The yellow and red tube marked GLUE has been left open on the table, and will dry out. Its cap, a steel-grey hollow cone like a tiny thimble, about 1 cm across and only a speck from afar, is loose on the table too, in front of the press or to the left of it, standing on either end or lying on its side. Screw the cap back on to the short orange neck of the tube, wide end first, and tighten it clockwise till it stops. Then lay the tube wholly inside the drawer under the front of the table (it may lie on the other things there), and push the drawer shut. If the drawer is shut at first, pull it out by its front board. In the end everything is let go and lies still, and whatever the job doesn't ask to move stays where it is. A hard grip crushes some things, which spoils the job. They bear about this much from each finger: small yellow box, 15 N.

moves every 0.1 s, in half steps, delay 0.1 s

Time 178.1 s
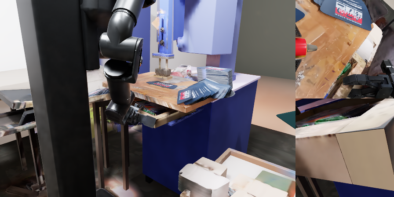C518 R487611533519540590466588468056e476512430 L486552587544565438414550491029e379495613

R449504449
R449504449
R449504449
R448504447
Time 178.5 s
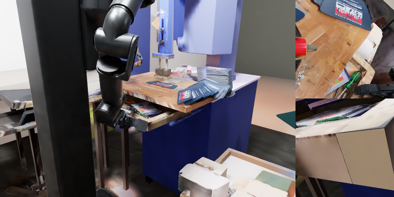C518 R478611524519540590466588468056e472509428 L486552587544565438414550491029e379495613

R455504455
R461504462
R472504471
R479504479e506496495
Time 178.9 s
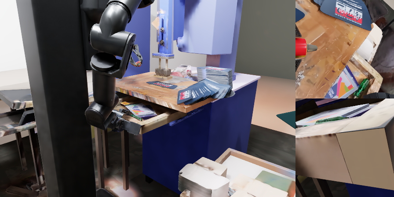C518 R471611516519540590466588468056e470506427 L486552587544565438414550491029e379495613

R487504488e509500495
R491504492
R492504494
R492504494
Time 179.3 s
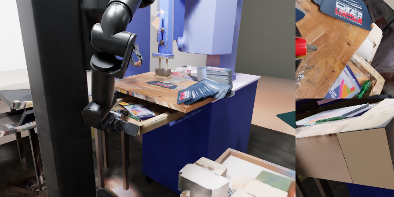C518 R470611515519540590466588468056e470506427 L486552587544565438414550491029e378495613

R493504495
R493504495
R493504495
R493504495
R493504495 L503510482500494506490
R493504495 L504522465496488511490
R493504495 L502538424493478519490
R493504495 L502554400490468528490
R493504495 L495558379487468528490
